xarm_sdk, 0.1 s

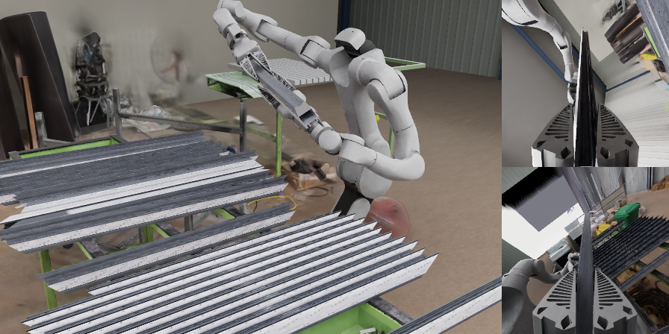R 349 -3 641, -16 85 -50, 86 -13 -49, 42. L 344 24 622, 37 -79 49, 69 -12 -71, 60. Camera 1019 1682 955, -33 -88 -34, -94 35 0
right.set_servo_cartesian([349.3, -2.8, 641.3, -135.4, -45.5, 46.4])
right.set_gripper_position(294)
left.set_servo_cartesian([344.0, 23.9, 622.0, -55.4, 30.3, -135.8])
left.set_gripper_position(424)

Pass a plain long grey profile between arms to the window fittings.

right.set_servo_cartesian([349.7, -3.1, 640.3, -135.4, -45.5, 46.3])
right.set_gripper_position(0)
left.set_servo_cartesian([343.8, 24.6, 622.1, -54.8, 30.1, -135.6])
left.set_gripper_position(140)
